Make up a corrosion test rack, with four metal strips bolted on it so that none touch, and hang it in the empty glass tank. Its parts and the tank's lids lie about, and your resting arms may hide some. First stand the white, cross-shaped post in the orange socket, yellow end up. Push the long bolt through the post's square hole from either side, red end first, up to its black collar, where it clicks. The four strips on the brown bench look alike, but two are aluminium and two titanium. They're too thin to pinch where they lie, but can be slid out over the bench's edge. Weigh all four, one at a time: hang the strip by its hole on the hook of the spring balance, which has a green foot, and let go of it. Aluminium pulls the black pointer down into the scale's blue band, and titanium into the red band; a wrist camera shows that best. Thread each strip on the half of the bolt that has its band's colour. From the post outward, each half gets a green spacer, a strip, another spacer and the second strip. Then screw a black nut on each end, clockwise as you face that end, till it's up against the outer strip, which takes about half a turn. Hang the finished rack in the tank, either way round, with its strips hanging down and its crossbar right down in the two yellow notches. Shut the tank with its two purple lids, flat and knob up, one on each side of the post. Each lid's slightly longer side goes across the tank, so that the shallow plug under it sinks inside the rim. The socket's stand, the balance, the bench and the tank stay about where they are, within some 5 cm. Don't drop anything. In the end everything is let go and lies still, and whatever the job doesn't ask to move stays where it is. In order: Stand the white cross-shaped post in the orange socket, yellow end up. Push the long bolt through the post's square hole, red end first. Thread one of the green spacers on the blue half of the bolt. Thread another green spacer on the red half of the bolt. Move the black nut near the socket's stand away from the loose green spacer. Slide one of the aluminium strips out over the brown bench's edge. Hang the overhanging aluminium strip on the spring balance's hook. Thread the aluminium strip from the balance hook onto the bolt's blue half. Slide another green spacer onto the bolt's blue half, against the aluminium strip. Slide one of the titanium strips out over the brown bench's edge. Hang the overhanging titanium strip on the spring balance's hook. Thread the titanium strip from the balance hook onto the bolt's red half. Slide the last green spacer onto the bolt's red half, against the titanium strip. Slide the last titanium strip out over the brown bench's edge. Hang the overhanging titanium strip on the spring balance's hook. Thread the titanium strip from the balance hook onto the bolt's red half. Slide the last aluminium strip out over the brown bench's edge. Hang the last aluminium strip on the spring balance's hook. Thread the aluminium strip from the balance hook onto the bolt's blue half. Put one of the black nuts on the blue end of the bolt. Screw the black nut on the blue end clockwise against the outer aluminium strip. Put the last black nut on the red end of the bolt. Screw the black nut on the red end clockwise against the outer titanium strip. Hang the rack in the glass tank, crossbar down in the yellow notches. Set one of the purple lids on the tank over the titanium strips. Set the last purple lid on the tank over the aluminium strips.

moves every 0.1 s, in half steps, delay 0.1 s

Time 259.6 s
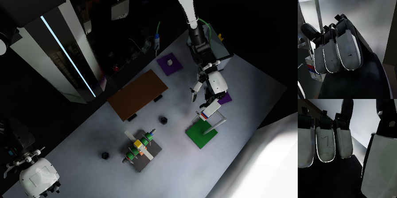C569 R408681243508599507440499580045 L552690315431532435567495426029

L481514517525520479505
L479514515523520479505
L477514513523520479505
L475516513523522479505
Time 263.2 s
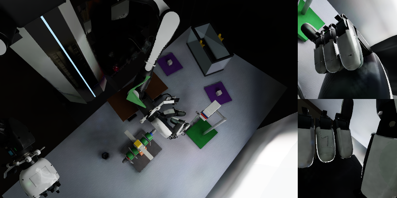C569 R408681243508599507440499580045 L539693297570567523527505404030

L502498494496496494500
hold
hold
hold
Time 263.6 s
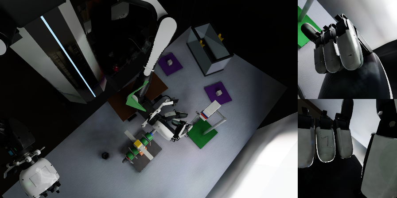C569 R408681243508599507440499580045 L540692295572565523531500405030

hold
L518502507
L537502512
L547504517
L551504519
L535502512502498498468
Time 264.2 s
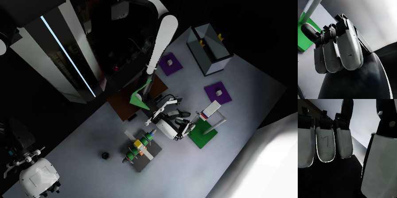C569 R408681243508599507440499580045 L545693297572566522530500405030

L516500505502500498468
L506498502500500500482
hold
hold
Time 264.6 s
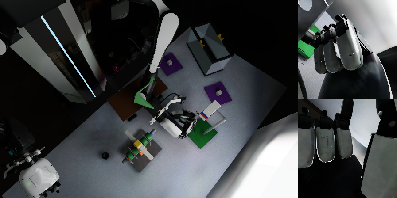C569 R408681243508599507440499580045 L548694298572565523531500405001

hold
hold
L500478500
L502456500
L502452498
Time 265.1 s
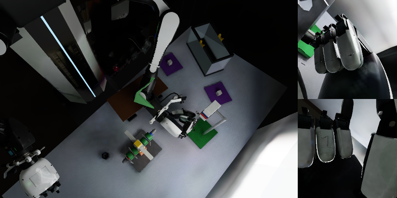C569 R408681243508599507440499580045 L548692299572565524530501405001

L504454498
L495474510
L487488519
L485496519
